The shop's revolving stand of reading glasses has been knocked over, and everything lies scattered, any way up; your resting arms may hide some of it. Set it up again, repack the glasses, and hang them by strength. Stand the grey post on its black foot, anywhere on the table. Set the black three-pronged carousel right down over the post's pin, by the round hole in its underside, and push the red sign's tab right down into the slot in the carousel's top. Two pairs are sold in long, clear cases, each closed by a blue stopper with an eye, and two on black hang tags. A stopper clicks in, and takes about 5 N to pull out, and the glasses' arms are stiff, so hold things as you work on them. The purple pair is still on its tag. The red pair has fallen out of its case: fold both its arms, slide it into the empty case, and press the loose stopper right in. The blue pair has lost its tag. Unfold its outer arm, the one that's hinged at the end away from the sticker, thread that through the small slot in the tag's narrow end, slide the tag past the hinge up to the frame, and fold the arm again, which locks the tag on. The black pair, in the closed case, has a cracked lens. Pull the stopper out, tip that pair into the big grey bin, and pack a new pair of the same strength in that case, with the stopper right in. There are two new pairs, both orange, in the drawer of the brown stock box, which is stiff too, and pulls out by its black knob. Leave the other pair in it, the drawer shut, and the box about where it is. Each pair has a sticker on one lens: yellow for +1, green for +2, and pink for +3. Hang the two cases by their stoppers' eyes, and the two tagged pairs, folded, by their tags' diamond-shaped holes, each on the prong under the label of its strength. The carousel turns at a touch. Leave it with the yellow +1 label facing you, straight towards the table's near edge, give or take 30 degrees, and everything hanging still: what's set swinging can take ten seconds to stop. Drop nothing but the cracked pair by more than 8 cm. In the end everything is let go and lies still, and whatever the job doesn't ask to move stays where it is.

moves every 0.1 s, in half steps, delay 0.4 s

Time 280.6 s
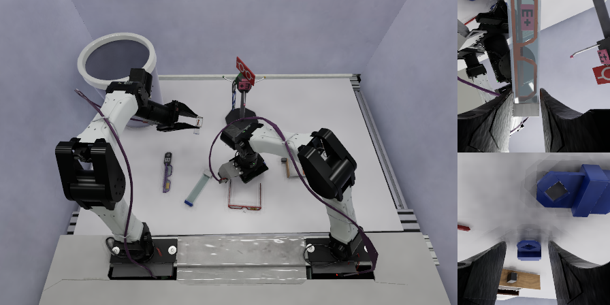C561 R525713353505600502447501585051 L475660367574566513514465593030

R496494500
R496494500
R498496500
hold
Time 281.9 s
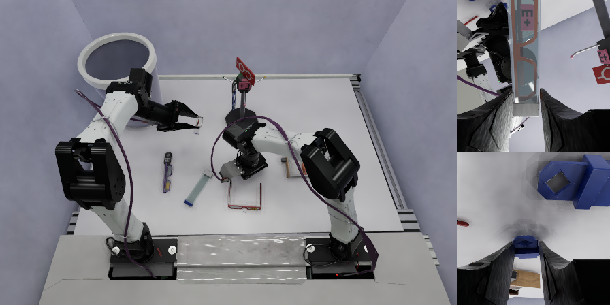C561 R526712354504600503446500584028 L475660367574566513514465593030

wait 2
R500470498
R502442498
R511416489498502504490
R519400481497506512490
R532396472493508517490
R530428476493508513490
R528438472487510513490
R522444466483510513490
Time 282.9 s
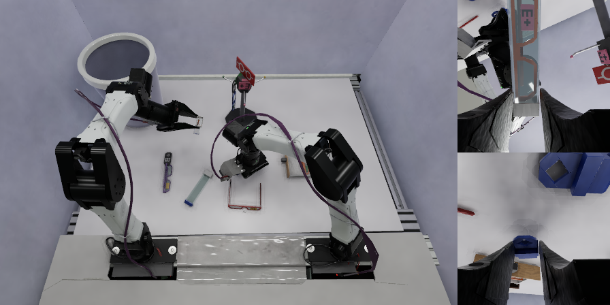C561 R526704353502600503446499584028 L475660367574566513514465593030

R516454467483510511490
R496446478482514523490
R477444488482520533490
R456446495477524542490
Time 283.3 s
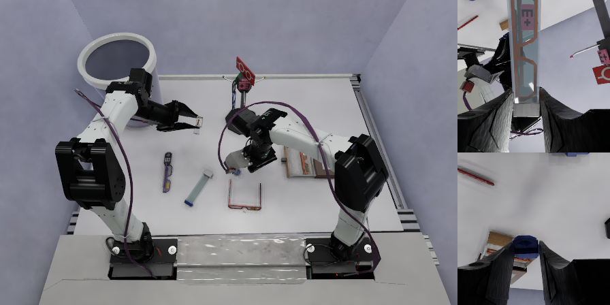C561 R529692350494600501450496586028 L475660367574566513514465593030

R444448498475528546490
R432448499473528548490
R424452497472528550490
R422456498470528550490
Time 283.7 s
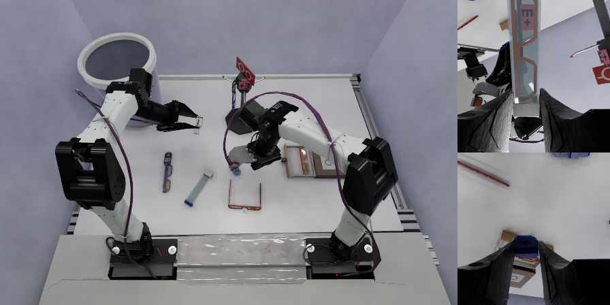C561 R529685347482598494456498590028 L475660367574566513514465593030

R418458502470528550490
R416460508472528550490 L494510470488498495490
R415458514474528550490 L486520443475496492490
R429468515479522542490 L486522439473496490490
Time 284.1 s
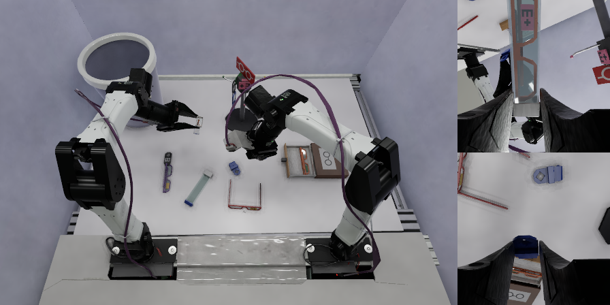C561 R520677347460591487467499594028 L475660367574566513514465593030

R429466517479522542490 L482528419465494486490
R427464519479522544490 L480528411461494483490
R437468517483518537490 L484524419463494483490
R435466517481520541490 L492526414459494481490
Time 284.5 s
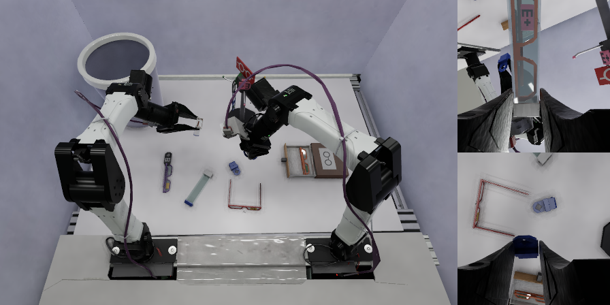C561 R511671346441579484479504598028 L474662363574566511514469594030

R433464513477520544490 L500526416456494479490
R425458513474524550490 L514532423450494478490
R419444516476526554490 L525530436444492476490
R437448515485518545490 L523516460456492479490
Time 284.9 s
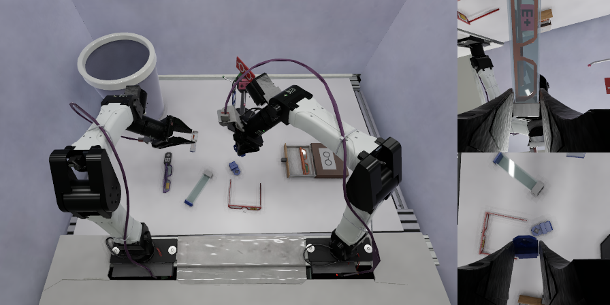C561 R504667348430569484486507599028 L471665355576565505510480598030

R437442513487516543490 L530518472454490479490
R441444510489514541490 L538524477452492479490
R442450508489514541490 L543532479450492480490
R454460505492508533490 L533530484457492483490
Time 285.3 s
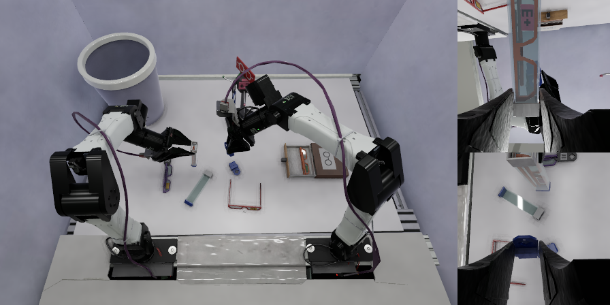C561 R495665349416553488497519598028 L472669347580560497506496600030

R458458503494506530490 L527526486461492485490
R462458503496504526490 L523522488465492486490
R466466500496504524490 L525522486465494486490
R468468500498504522490 L525526484465494486490
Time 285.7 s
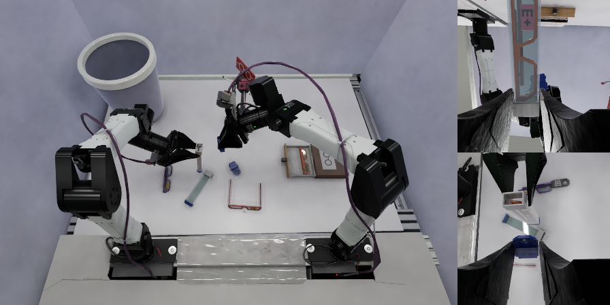C561 R490661351409541492503524597028 L476671346582556492505507600030

R470472500498504522490 L523526484465494486490
R472472500497504520490 L521524484467494486490
R472474500497506520490 L521524486467494486490
R478476502501504516490 L517522485469494488490
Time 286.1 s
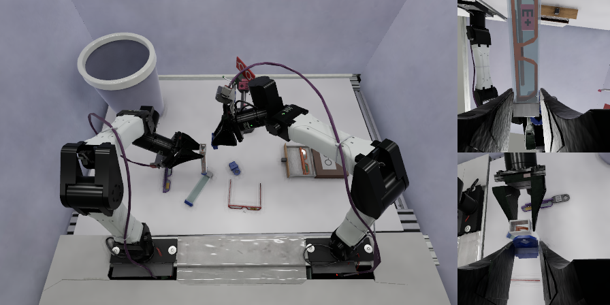C561 R485657352405532495504529596028 L479672346584553489504515599030

R482482501503504514490 L513520485473494490490
R488486505505502510490 L507516483475496492490
R490490505505502508490 L507516483477496492490
R492492503504502506490 L507514481477496492490
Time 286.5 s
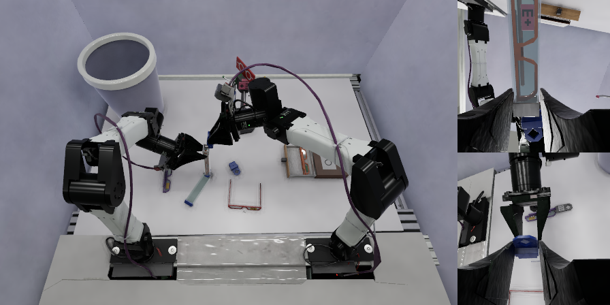C561 R482655351403525495504532595028 L482674346585550487503520598030

R492494503504502506490 L505514482477496492490
R494496502504502506490 L505514484479498493490
R496496502 L503508492486500495490
R498496504 L502502494492500497490
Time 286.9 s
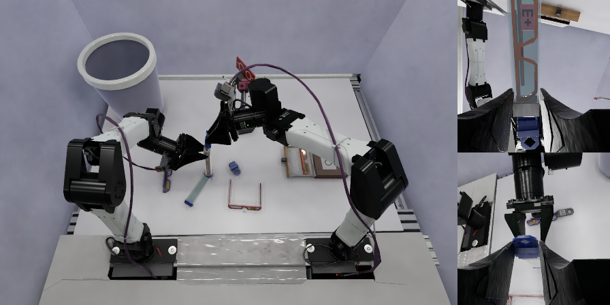C561 R482654352403523496504532595028 L482674346586549487502522598030

R498494502 L502496494
L500496494
L500496494
L500498496
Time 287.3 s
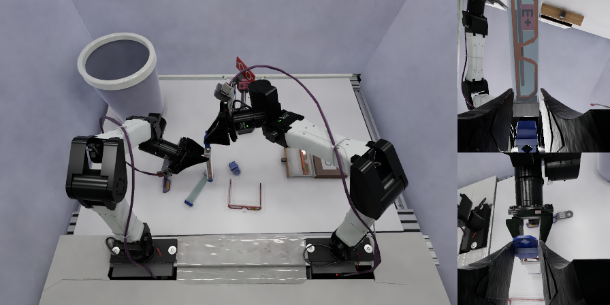C561 R481654352402521497504531595028 L483676345588546484502529596030

hold
hold
hold
hold
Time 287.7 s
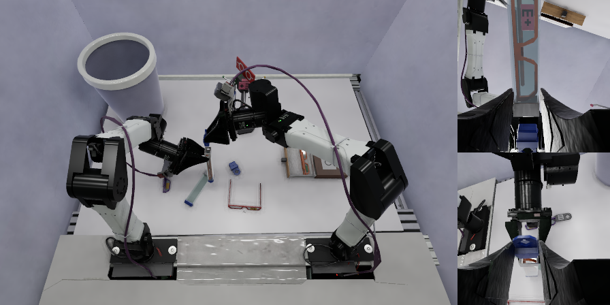C561 R481653352402521497504530595028 L483676344588545484502531595030

R502508498
R502514496496500500490
R502518496
R500518496496498504490
R500514496498498506490
R498514496498498506490
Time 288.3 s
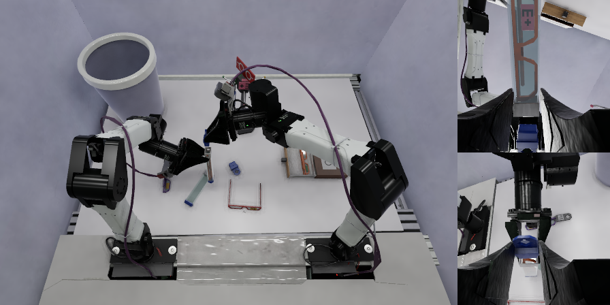C561 R481653352402521497504530595028 L483676344588545483502531595030

R498508498
hold
hold
hold
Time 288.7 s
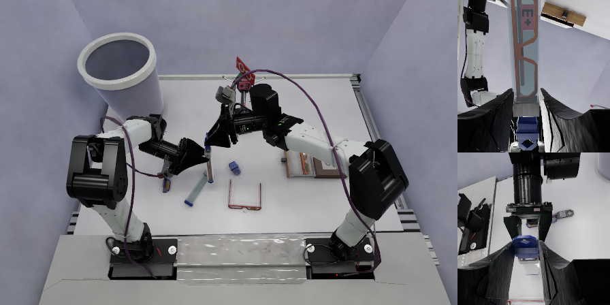C561 R481657351402521497504532594028 L483676344588545483502531595030

hold
R498504498
R500506498
R500508500
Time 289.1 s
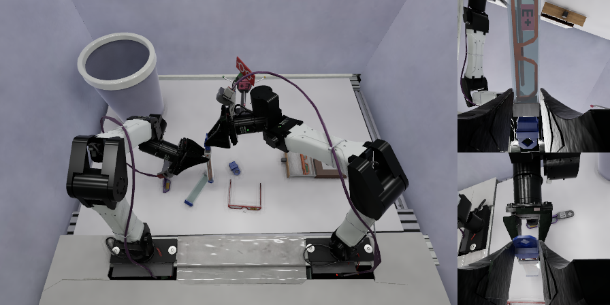C561 R481657351402519498504532595028 L483676344588545483502531595030

R500510500
R500510502
R500510502
R500510502
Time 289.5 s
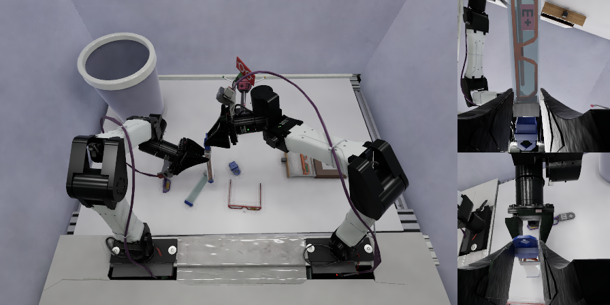C561 R481656351402518497503532595028 L483676344588545484502531595030

R500510502
R500508502
R500508502
R498506502
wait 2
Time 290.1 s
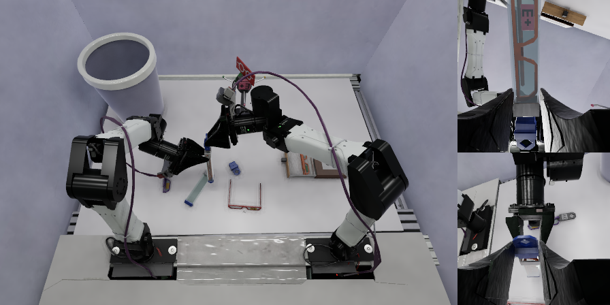C561 R481656350402518496502532595028 L483676344588545484502531595030

hold
hold
hold
hold
